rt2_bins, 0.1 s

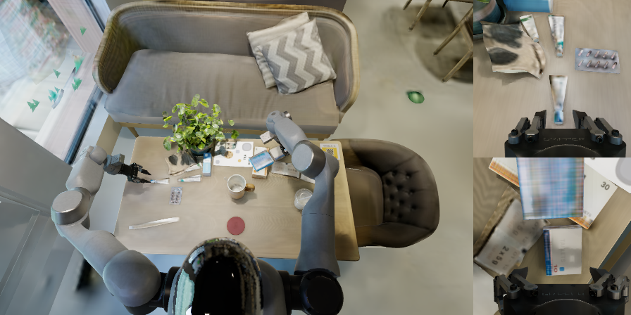R 664 -230 80, 12 -20 -97, 89 45 2, 90. L 492 450 54, 4 -53 -85, -100 -9 1, 40. Camera 12 -33 1296, 44 3 -90, 3 -100 -2

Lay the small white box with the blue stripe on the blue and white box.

0 129 128 128 126 129 130 30 127 130 128 128 128 126 158
